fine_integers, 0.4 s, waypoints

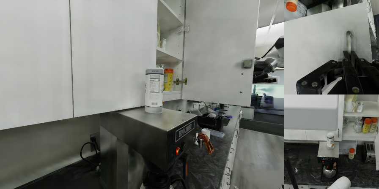R 364 -368 584, 31 78 -54, -93 36 -1, 9. Camera 232 460 551, 81 -59 -7, -59 -81 1
36429,-36759,58421,-12577,18347,6795,863

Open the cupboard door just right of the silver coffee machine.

36544,-38939,58256,-12723,18694,6666,0
